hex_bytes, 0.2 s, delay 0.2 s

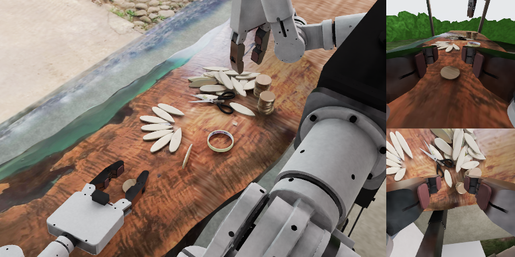R 179 840 1061, -1 100 0, 82 1 58, 71. L -177 965 713, 43 21 88, 90 2 -44, 74. Camera 1021, 0 74 68, 100 0 0

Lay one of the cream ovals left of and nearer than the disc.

80080080080080080046782A7E87FB8068107FE4E7
